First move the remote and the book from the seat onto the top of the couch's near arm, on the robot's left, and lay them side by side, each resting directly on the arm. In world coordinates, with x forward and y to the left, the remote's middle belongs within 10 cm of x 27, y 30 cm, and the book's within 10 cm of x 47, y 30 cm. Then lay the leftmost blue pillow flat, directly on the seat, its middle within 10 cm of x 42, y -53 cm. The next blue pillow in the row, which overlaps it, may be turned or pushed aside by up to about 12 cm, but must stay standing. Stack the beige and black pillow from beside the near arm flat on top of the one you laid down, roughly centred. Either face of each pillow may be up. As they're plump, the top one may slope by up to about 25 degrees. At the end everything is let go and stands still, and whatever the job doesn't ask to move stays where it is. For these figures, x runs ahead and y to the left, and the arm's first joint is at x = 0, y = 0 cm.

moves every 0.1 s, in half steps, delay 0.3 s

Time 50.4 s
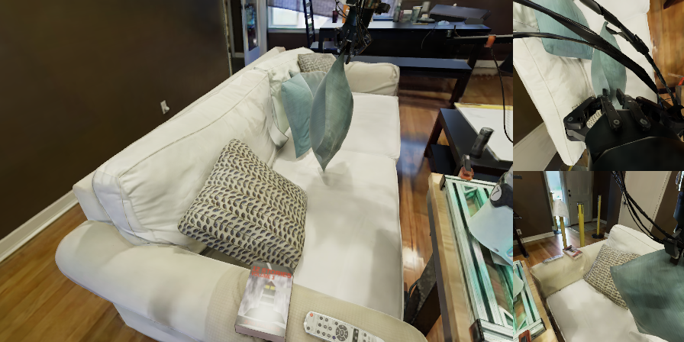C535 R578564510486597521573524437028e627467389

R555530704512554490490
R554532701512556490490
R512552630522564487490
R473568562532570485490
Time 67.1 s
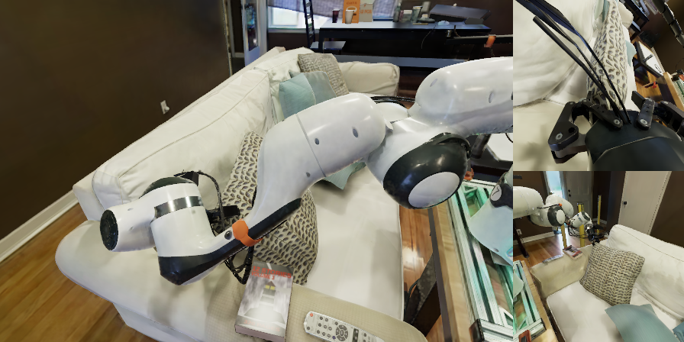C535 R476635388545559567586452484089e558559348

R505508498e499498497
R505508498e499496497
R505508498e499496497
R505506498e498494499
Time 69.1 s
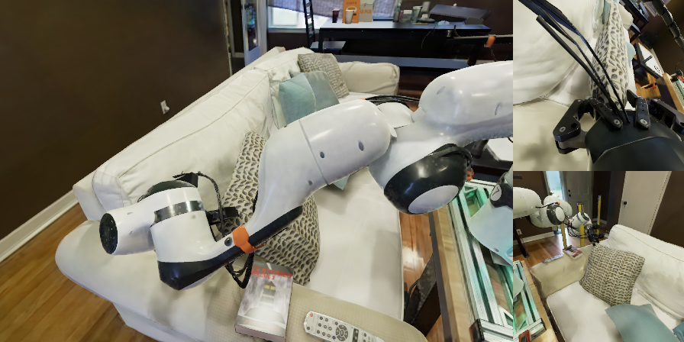C535 R476635388545558568586451484069e558560347

R505508503
R505508503
R504508505
R504508505
R504508505
R504508505
R504508505
R504508505
R504508505
R504508505
R504508505
R507496508499500502490
R509482514496500503490
R511470519493500505490e481332484
R514456521491502509490e485308486
R521442520490502511490
R531438514489504508460
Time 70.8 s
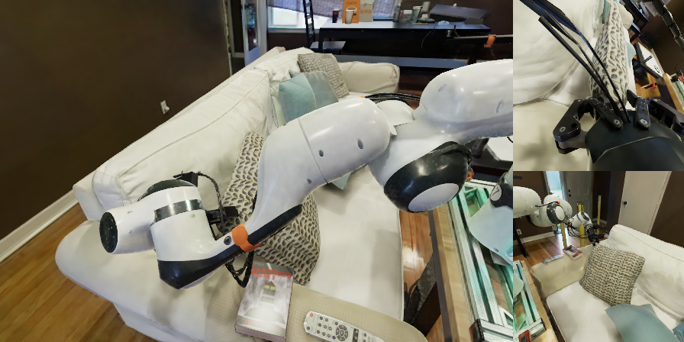C535 R476635389545559567586451485069e557554347

R536432514486502509460
R539428516486502511460
R540422518483502511490
R544418520483502511490
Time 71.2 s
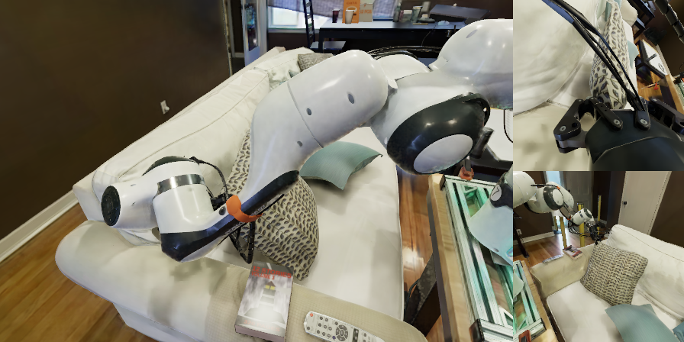C535 R475629394543563564588454487067e556537347

R545414518482502513490
R545414517480500512490
R546406515478500513490
R547400513472498515490
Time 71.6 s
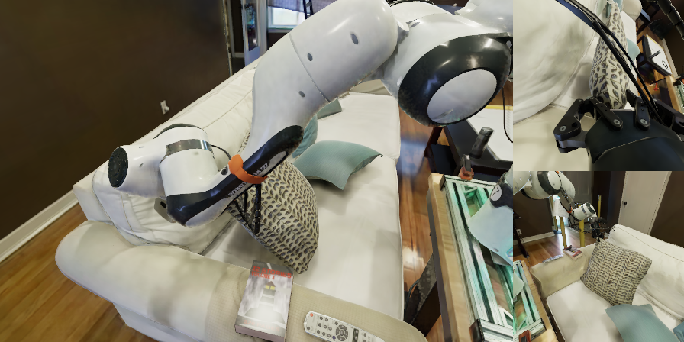C535 R478619400541569560590457488067e558520350

R546394510471498517490
R544390507469498518490
R543390504469496518490
R539392502469496520490
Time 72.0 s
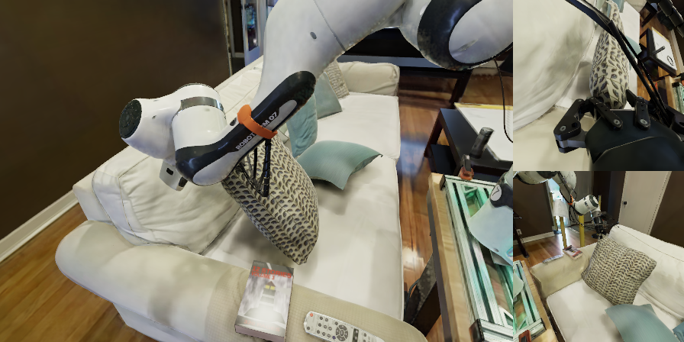C535 R482607406538576553592461490067e563504354

R531420491477496515490
R523450482485494512490
R515476472489494508490
R509492469493494505490
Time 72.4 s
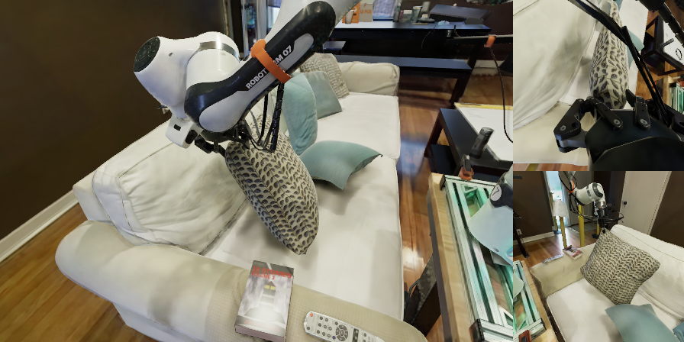C535 R486593412533584543594467493066e571492359

R504494471495494506490
R503492477495494506490
R501490480495496506490
R503488481496496507490
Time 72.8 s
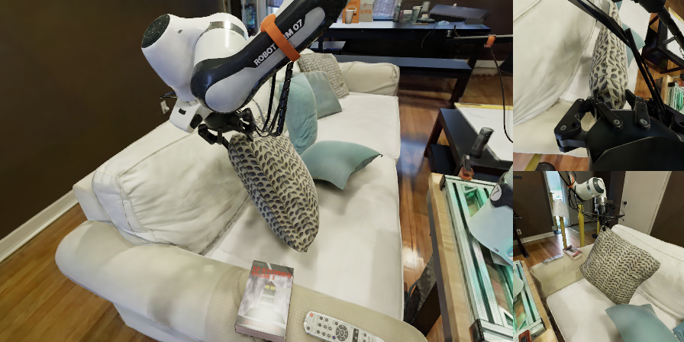C535 R487591411532585541594467494065e574488360

R503488481496496507490
R503488481496496507490
R503488481496496507490
R503488481496496507490
R502488483497496505490
R503488486
R502492492
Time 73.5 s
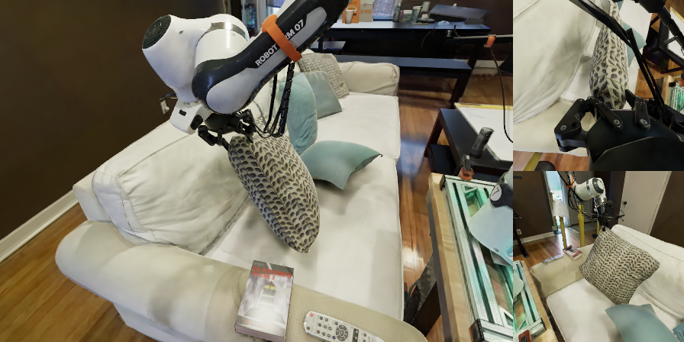C535 R487591410531586541595468495064e575487360

R502498496
hold
hold
hold
